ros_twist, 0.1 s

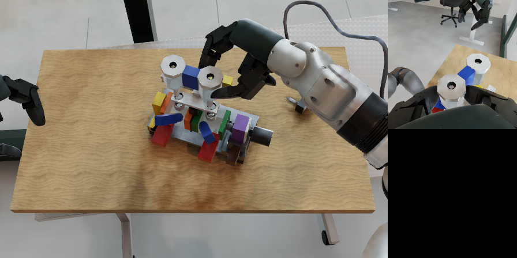R 345 -1 284, -34 78 -52, 91 41 2, 30, tips -26 59 124, -25 97 121, -53 37 50. L 281 262 249, -34 -59 -74, 92 -36 -14, 48, tips 21 51 121, 23 107 118, 49 35 46. Camera 1 3 803, 46 3 -89, 1 -100 -3

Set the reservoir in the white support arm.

right_twist: {linear: {x: -0.005, y: 0.003, z: -0.016}, angular: {x: 0.00, y: 0.00, z: 0.00}}
right_gripper: {position: 0.000}
right_thumb: {thumb_x: 0.000, thumb_y: 0.000, thumb_z: 0.000}
right_index: {index_x: 0.000, index_y: 0.000, index_z: 0.000}
right_middle: {middle_x: 0.000, middle_y: 0.000, middle_z: 0.000}
left_twist: {linear: {x: 0.000, y: 0.000, z: 0.000}, angular: {x: 0.00, y: 0.00, z: 0.00}}
left_gripper: {position: 0.054}
left_thumb: {thumb_x: 0.000, thumb_y: 0.000, thumb_z: 0.000}
left_index: {index_x: 0.000, index_y: 0.000, index_z: 0.000}
left_middle: {middle_x: 0.000, middle_y: 0.000, middle_z: 0.000}
